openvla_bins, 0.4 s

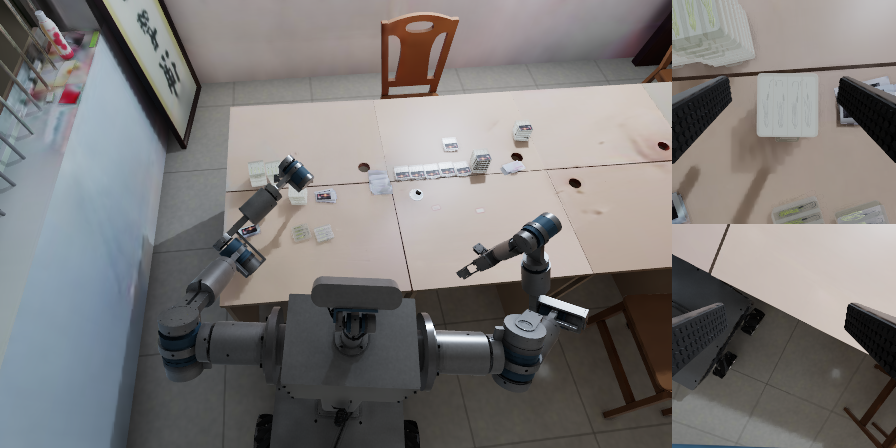R 448 144 1295, -5 28 96, 84 -51 19, 93. L -166 -168 1570, -3 6 100, 100 -1 3, 86. Camera 1388, 2 -49 -87

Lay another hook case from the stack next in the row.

128 128 128 128 128 128 254 127 127 128 128 128 128 241
